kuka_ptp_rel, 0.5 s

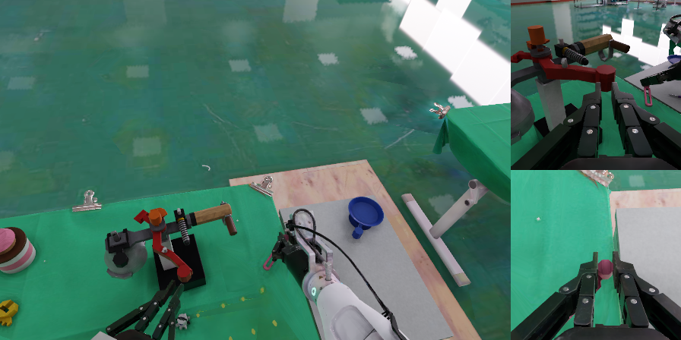R joints 41 -70 -29 71 -7 33 -49, 580 -254 58, 77 -2 -64, -3 -100 0, 15. L joints -12 77 16 -69 28 36 61, 435 7 207, 82 -56 -12, -56 -83 0, 12. Camera 220 -48 763, 63 -19 -75, -20 -98 7

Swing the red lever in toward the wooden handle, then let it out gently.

R: PTP_REL {A1 0.26, A2 0.54, A3 -0.31, A4 0.64, A5 0.64, A6 0.42, A7 -0.18}
R: GRIP(1.9)
L: GRIP(10.6)
